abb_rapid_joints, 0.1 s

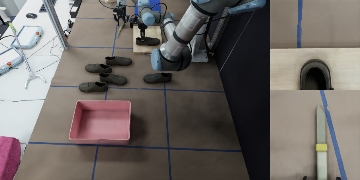R joints 46 -64 77 -51 125 -15, 557 -282 22, 5 25 -97, 98 -22 -1, 52. L joints -22 -144 -81 -89 -105 -77, 369 -49 62, 0 0 -100, 4 -100 0, 45. Camera 382 1123 1031, 2 -57 -82, -100 -3 -1
T_ROB_R: MoveAbsJ [46.2,-64.2,76.6,-51.3,124.7,-14.6], vmax, fine, tool0;
T_ROB_R: g_MoveTo 51.8;
T_ROB_L: MoveAbsJ [-21.9,-144.3,-81.2,-89.0,-104.7,-77.1], vmax, fine, tool0;
T_ROB_L: g_MoveTo 45.1;

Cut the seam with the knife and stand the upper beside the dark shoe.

T_ROB_R: MoveAbsJ [46.0,-64.0,75.6,-50.4,124.5,-14.5], vmax, fine, tool0;
T_ROB_R: g_MoveTo 51.6;
T_ROB_L: g_MoveTo 4.8;
